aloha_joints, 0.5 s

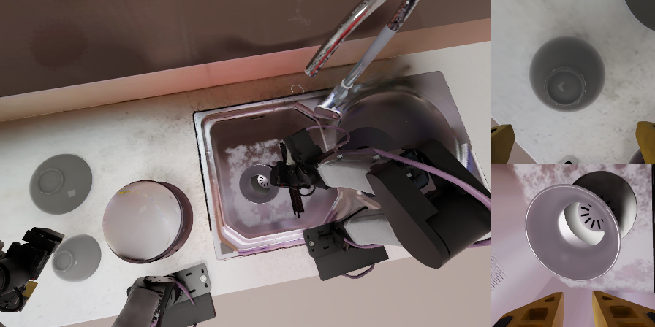R joints 14 92 20 -6 -19 36, 189 -128 -48, 11 36 -92, -32 -87 -38, 20. L joints 55 77 60 -64 1 5, 143 433 136, 10 12 -99, 77 -64 0, 86. Camera 98 3 699, 22 -7 -97, -29 -96 0
[0.961, 1.345, 1.054, -1.125, 0.012, 0.088, 0.91, 0.240, 1.609, 0.346, -0.101, -0.337, 0.621, 0.21]

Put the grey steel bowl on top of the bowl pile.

[1.014, 1.404, 0.928, -0.942, 0.020, 0.141, 0.73, 0.142, 1.958, 0.282, 0.272, -0.353, 0.521, 0.42]
